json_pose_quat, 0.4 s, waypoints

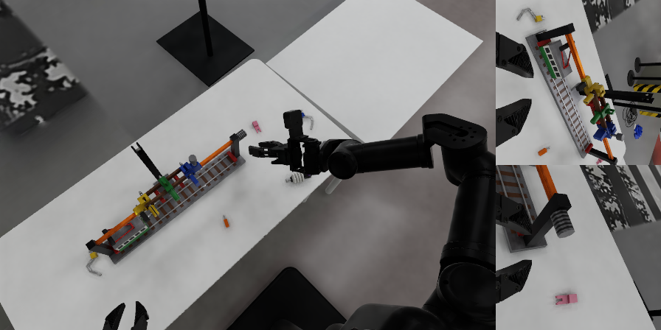R 557 -334 118, 76 12 -64, -20 -90 -40, 34. L 408 227 269, 67 -49 -56, -59 -81 0, 26. Camera 242 6 1053, 28 -27 -92, -69 -72 0
{"right": {"position": [0.557, -0.334, 0.118], "rotation": [0.144, -0.888, 0.175, -0.399], "gripper": 0.034}, "left": {"position": [0.408, 0.227, 0.269], "rotation": [0.145, 0.840, -0.275, 0.445], "gripper": 0.026}}

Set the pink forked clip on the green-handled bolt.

{"right": {"position": [0.620, -0.423, 0.041], "rotation": [-0.050, -0.907, 0.153, -0.388], "gripper": 0.035}, "left": {"rotation": [0.145, 0.840, -0.276, 0.445], "gripper": 0.027}}
